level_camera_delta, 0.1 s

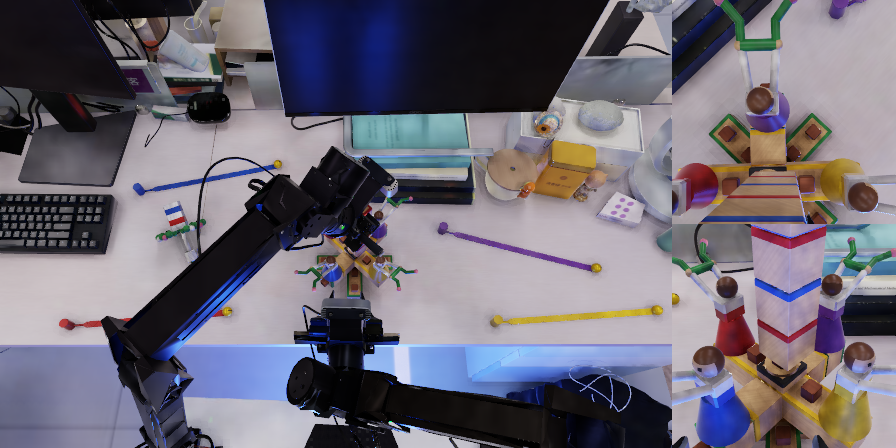R 0 781 228, 4 26 96, 100 -1 -4, 45. L 19 721 345, 37 87 34, 69 0 -73, 31. Camera 945, -2 90 43, 100 3 0

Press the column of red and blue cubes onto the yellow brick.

R500500500500500500501 L498501503501498500487
